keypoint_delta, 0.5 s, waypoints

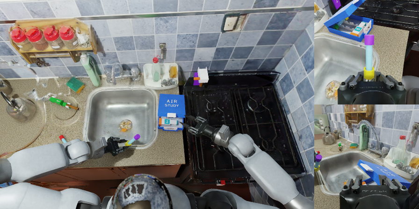R 112 974 383, -76 34 56, 59 0 80, 41. L -173 1055 283, 57 75 32, 39 9 -92, 26. Camera 1143, -2 90 43, 100 2 0

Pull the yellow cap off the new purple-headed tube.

R440557404471446437445445462 L588577445553380569568388518
